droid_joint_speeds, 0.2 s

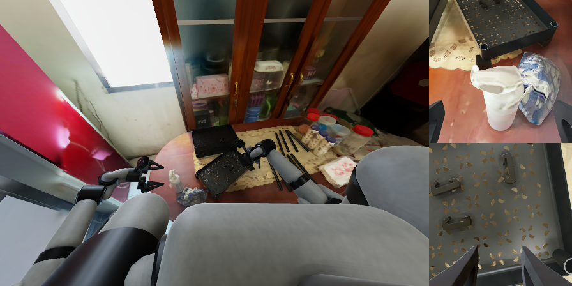R joints -3 27 -25 -117 28 75 8, 479 -97 105, 36 19 -91, 50 -87 1, 34. L joints 43 55 42 -114 29 -7 -85, 351 317 173, 26 -83 -50, -95 -30 0, 89. Torso joints 678. Base. Camera 65 60 691, 70 1 -72, 1 -100 0

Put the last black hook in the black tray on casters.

[0.41, 0.00, 0.52, -0.25, -0.18, 0.07, -0.07, 0.62, 0.00, 0.00, 0.00, 0.00, 0.00, 0.00, 0.00, 0.01, 0.000, 0.000, 0.000, 0.00]
